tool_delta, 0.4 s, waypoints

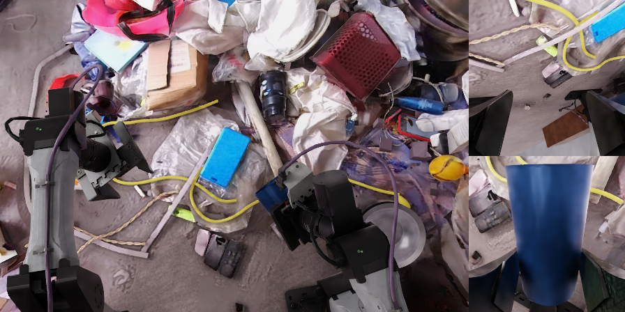R 119 889 142, -46 79 40, 77 12 63, 65. L -215 869 216, 30 95 8, 81 -30 51, 86. Camera 1040, 0 96 30, 100 0 0

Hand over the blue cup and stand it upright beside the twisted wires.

R532490519521522463483 L458563497469478526501
